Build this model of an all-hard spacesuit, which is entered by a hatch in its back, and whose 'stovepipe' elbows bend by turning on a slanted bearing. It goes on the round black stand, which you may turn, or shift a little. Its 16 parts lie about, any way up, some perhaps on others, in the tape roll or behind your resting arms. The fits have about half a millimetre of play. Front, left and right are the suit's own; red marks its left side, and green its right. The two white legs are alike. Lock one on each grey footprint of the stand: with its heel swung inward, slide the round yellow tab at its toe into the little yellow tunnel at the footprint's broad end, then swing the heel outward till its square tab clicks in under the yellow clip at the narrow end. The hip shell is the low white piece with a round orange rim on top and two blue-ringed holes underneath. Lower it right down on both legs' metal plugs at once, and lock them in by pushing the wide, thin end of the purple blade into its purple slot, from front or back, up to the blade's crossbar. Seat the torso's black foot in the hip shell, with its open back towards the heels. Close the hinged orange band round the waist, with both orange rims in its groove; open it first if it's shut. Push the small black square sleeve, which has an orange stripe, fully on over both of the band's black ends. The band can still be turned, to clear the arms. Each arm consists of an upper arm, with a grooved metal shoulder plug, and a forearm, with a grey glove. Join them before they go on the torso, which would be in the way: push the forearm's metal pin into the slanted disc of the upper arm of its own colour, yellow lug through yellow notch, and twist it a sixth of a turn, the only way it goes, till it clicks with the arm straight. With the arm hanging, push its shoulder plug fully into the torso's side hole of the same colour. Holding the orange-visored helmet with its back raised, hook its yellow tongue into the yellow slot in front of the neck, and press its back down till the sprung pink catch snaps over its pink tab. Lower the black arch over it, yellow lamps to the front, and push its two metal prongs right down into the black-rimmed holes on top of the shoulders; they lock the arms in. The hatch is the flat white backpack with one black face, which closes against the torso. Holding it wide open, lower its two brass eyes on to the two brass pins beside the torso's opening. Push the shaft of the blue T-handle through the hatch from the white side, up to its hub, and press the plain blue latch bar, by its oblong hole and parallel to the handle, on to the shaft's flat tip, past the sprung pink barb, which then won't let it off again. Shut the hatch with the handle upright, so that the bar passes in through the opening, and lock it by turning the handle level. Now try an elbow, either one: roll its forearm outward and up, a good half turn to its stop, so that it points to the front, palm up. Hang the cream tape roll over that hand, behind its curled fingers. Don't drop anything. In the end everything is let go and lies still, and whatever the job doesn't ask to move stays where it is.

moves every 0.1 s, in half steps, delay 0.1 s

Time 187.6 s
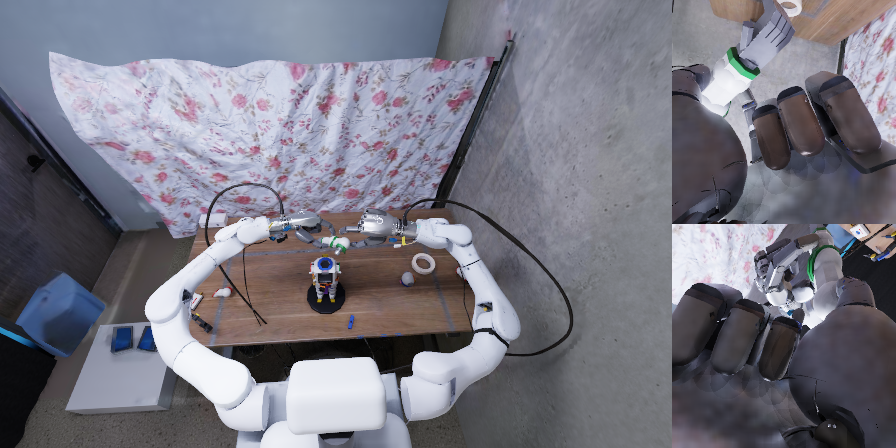C550 R510693400429567521561574471044e615707330 L493710406558577473553489584025e386690331

L500502496
L502504498
L500504500
L500504498
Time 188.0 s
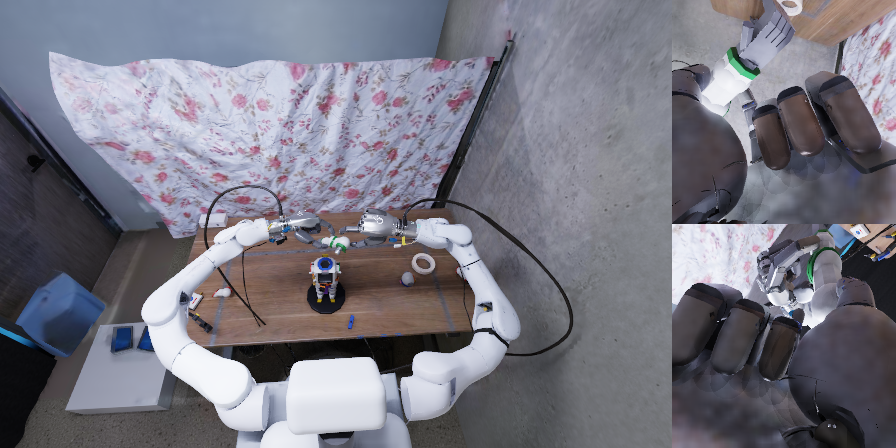C550 R509693400429567521561574471044e615707330 L493710406559576473553489584025e385690330

L500504498
L500504500
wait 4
R521486487508500501500
R540474475516500503500
